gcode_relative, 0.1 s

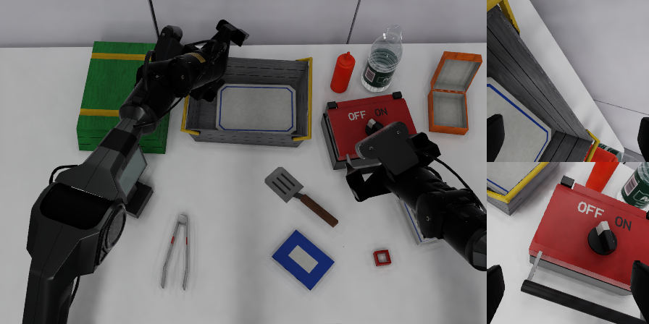R 401 -199 134, 71 21 -67, 46 -87 21, 92. L 608 48 125, 64 -42 -64, 47 -44 77, 95. Camera 17 24 924, 43 0 -90, 0 -100 0

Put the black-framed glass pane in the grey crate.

T1 G91 G1 X3.6 Y11.3 Z2.0 A0.3 B-1.3 C1.2 S92.5
T2 G91 G1 X1.5 Y1.9 Z-2.2 A-0.5 B0.8 C2.5 S95.6
